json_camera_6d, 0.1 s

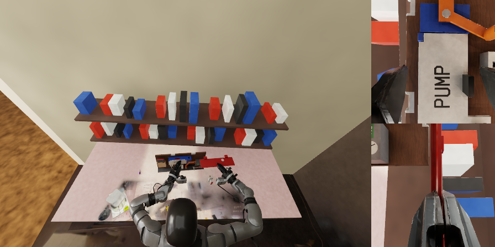R 207 263 896, -58 -60 56, 4 -70 -71, 3. L -38 282 955, 45 -62 64, -2 71 70, 73. Camera 1021, 3 -70 -72
{"right": {"position": [0.207, 0.263, 0.896], "rotation": [-0.814, 0.394, -0.427, 0.036, -0.701, -0.713], "gripper": 0.003}, "left": {"position": [-0.038, 0.282, 0.955], "rotation": [0.894, 0.328, -0.306, -0.020, 0.711, 0.703], "gripper": 0.073}}

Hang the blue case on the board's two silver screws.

{"right": {"position": [0.207, 0.264, 0.896], "rotation": [-0.814, 0.393, -0.428, 0.037, -0.701, -0.713], "gripper": 0.000}, "left": {"position": [-0.036, 0.287, 0.953], "rotation": [0.893, 0.334, -0.302, -0.027, 0.709, 0.704], "gripper": 0.074}}
